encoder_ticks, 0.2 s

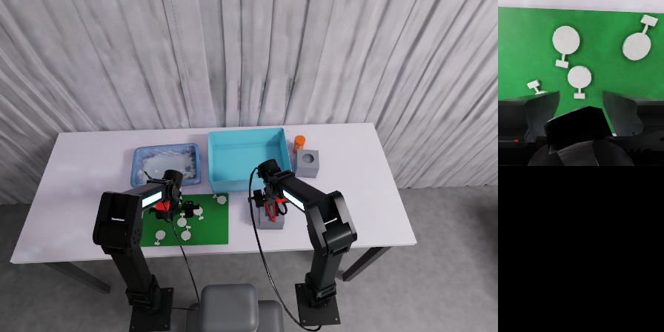R joints 20 101 59 -33 2 12, 332 -132 114, 26 5 -96, -15 99 1, 52. L joints -10 105 53 -34 -2 -11, 304 206 59, 9 -1 -100, -4 100 -1, 53. Camera -165 -30 1096, 55 -3 -83, -3 -100 1
2274,3201,2716,1673,2076,2190,52,1939,3248,2656,1665,2030,1922,53

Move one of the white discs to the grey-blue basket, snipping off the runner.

2277,3216,2714,1688,2081,2192,52,1939,3295,2678,1655,2033,1921,52
